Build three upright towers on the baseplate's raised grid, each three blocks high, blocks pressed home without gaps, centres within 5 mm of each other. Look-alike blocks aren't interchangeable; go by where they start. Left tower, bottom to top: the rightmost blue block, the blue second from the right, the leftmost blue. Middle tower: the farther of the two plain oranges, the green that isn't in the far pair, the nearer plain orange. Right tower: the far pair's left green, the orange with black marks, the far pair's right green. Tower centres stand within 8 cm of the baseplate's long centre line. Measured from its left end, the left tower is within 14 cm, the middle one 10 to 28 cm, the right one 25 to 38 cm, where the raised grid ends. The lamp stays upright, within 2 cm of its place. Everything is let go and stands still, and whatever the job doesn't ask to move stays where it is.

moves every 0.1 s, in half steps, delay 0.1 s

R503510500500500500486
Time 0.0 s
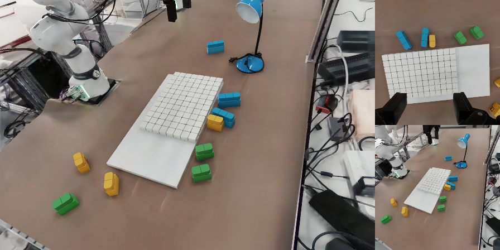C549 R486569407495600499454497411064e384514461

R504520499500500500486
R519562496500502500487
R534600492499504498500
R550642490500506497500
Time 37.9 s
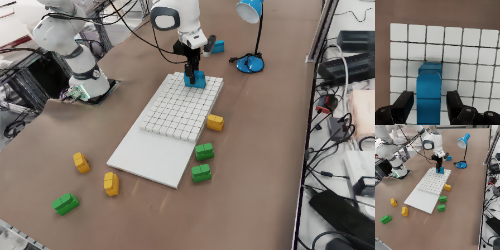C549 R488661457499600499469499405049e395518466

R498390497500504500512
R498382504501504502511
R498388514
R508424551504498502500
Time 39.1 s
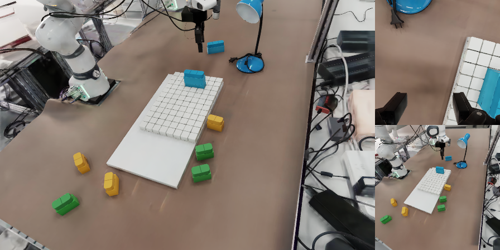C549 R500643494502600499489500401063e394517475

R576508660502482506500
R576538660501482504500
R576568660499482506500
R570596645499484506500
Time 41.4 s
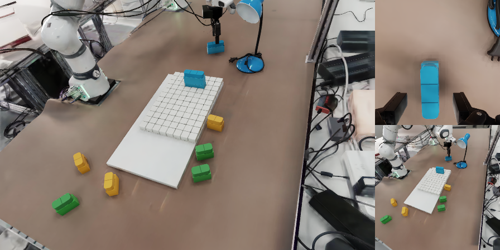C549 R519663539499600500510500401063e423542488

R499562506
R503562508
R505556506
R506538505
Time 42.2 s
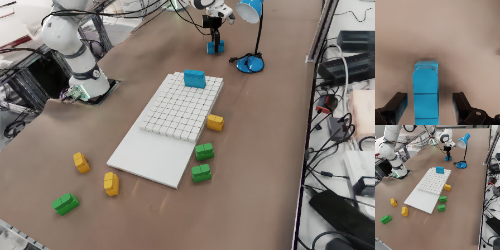C549 R517675539498600499510499401055e426547489

R509500506
R508502504
R508502504
R504502502
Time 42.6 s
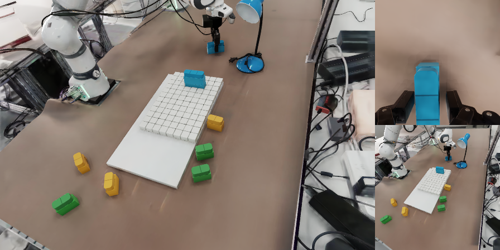C549 R518675539499600499510500401045e426547489

hold
hold
hold
hold
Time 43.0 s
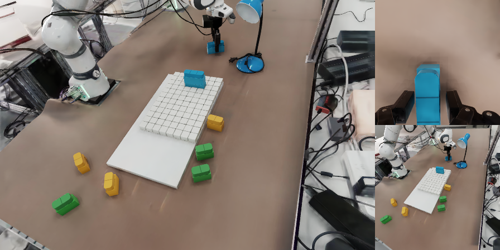C549 R518675539499600500510500401045e426547489

R500498500500500500460
R500498500500500500460
R500498500500500500460
R500498500500500500469
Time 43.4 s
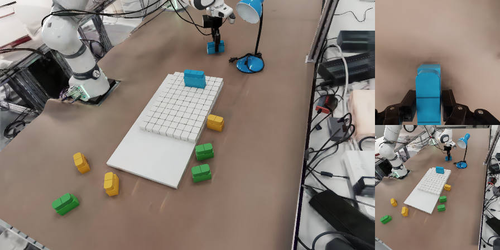C549 R519675539499600500510500401031e426547489

R499490498500500500470
R499482498500500500470
R494450485
R487416472500504500490
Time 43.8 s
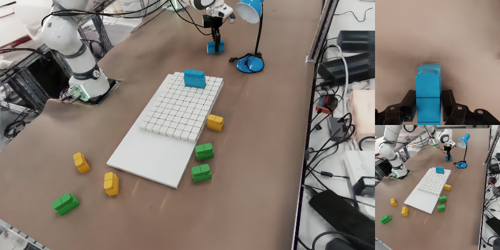C549 R519674540500600500510500401031e426547489

R472382439498508501490
R452362406500514503490
R428354376501520504490
R409356358502522506490
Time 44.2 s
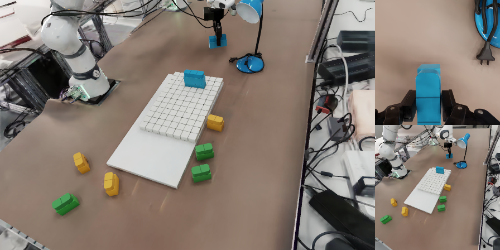C549 R521661532503600499506498400031e421539486

R397370352503522508490
R393384353503522508490
R394422357505520506490
R396452360505518506490
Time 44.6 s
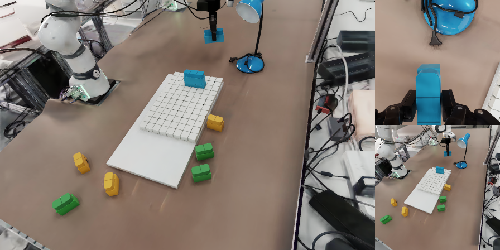C549 R513640507502600497490498401031e405524478

R399480361505518506490
R405494362506518505490
R411498364507518502490
R417496368506518501490
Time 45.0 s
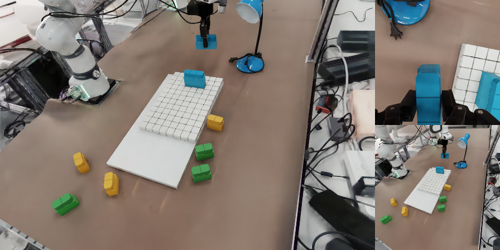C549 R503638487500600497480497402031e395518474

R417494372507518500490
R419492378507518500490
R429498398507516500490
R438504419506512498490
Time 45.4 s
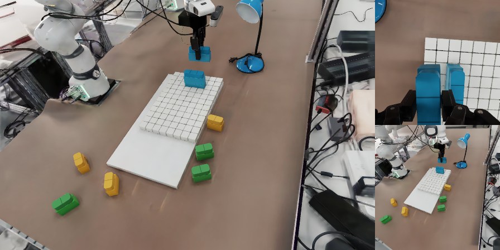C549 R494638463498600497467496406031e388515471

R454512455506506498490
R463518480508502497490
R472518499509498498490
R476516505507496500490
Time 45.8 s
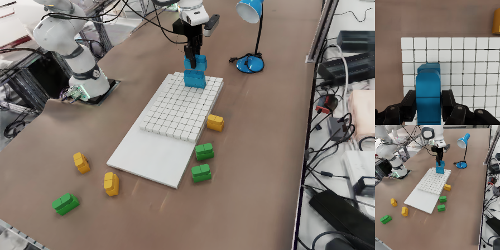C549 R491641456499600496463496407031e386514469

R480512507507496500490
R485510506506496498490
R485508506506496498490
R485506506506496498490
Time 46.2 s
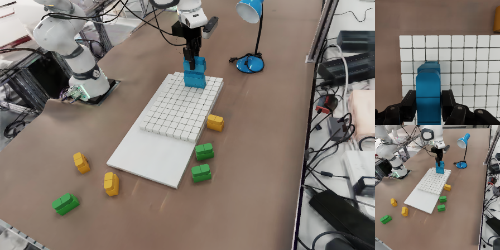C549 R490642456499600497463496407031e386514469

R486504505507496500490
R486502505507496500490
R486502505507496500490
R488500504504498499490
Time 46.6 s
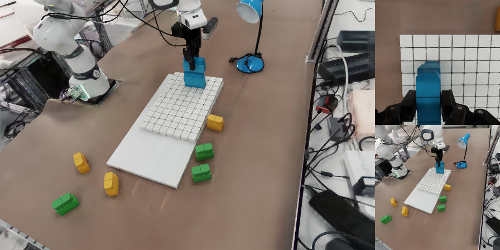C549 R489643456499600498463497407031e386514469

R490498503
R492496503
R494492505
R495492504
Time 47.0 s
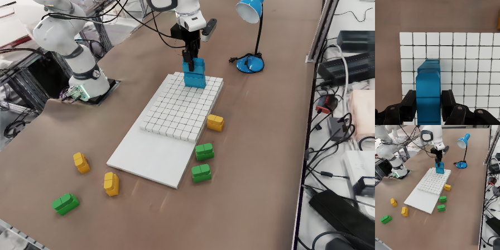C549 R488644456499600499464499407031e386514469

R497494502
hold
hold
hold
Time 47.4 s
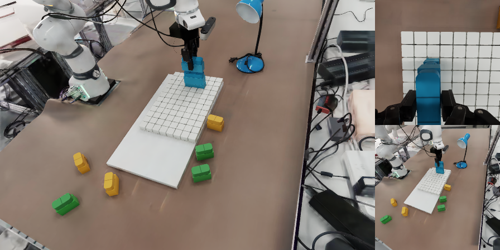C549 R488643457500600499464499407031e385514469

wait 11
R503510500
R503518500
R503518500
R504520502
R504518499
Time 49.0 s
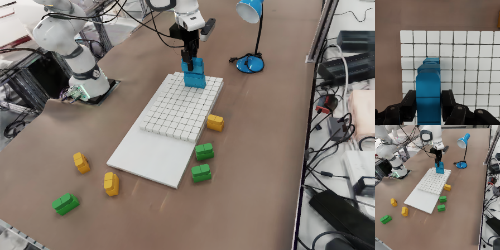C549 R487644457499600499464499407031e385514469

R504514499
R504510499
R503506500
R502504499
